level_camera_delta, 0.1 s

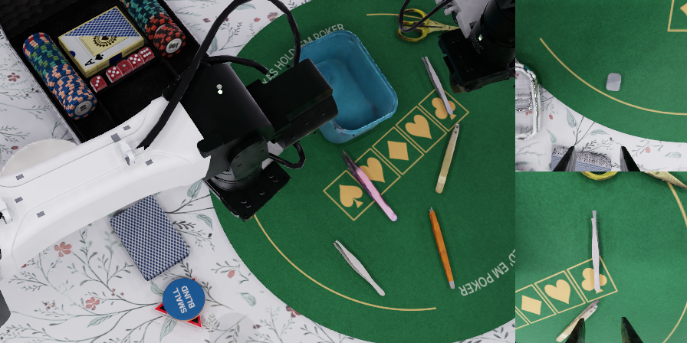R 301 806 442, 0 100 3, 94 -1 35, 28. L 15 792 300, 4 98 18, 70 9 -71, 33. Camera 879, 5 93 36, 100 -5 0

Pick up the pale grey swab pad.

R496496495497498499495 L501505495490506501499
